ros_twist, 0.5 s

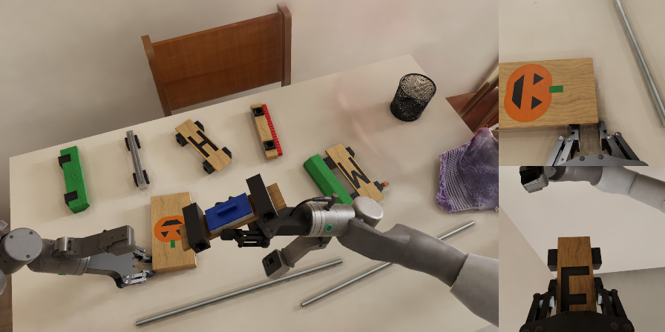R 362 -26 259, 16 92 37, -97 7 25, 46. L 421 135 17, -12 -70 -70, -99 17 0, 23. Camera 121 20 811, 50 -18 -85, -33 -94 0

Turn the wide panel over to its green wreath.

right_twist: {linear: {x: 0.000, y: 0.000, z: 0.000}, angular: {x: 0.00, y: 0.00, z: 0.00}}
right_gripper: {position: 0.000}
left_twist: {linear: {x: -0.008, y: 0.037, z: 0.000}, angular: {x: -0.01, y: 0.01, z: 0.08}}
left_gripper: {position: 0.000}
